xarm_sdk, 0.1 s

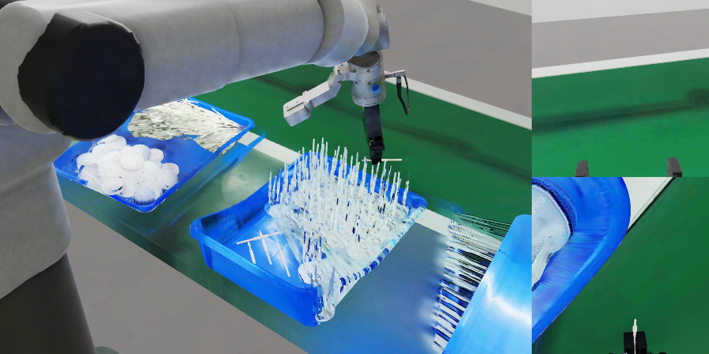R 604 -212 7, 16 -14 -98, 78 63 4, 2. L 561 223 105, 94 -14 -32, -15 -99 -1, 70. Camera -206 -564 634, 63 47 -62, 60 -80 1
right.set_servo_cartesian([604.4, -212.0, 7.0, 177.6, 12.2, 128.3])
right.set_gripper_position(20)
left.set_servo_cartesian([561.1, 223.1, 105.0, -178.7, -71.6, -9.6])
left.set_gripper_position(850)

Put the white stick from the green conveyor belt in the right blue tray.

right.set_servo_cartesian([602.4, -210.9, 11.2, 177.6, 11.8, 128.2])
right.set_gripper_position(0)
